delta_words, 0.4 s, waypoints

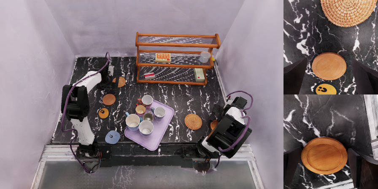R 453 924 356, 17 93 32, 90 -1 -43, 84. L -246 885 590, 5 92 38, 99 0 -15, 87. Camera 942, -2 85 52, 100 3 0

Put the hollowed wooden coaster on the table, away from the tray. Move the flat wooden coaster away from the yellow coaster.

R left 3 down 12 near 6 tipnear 1 tipleft 1 open 6 L right 0 tipaway 0 open 1
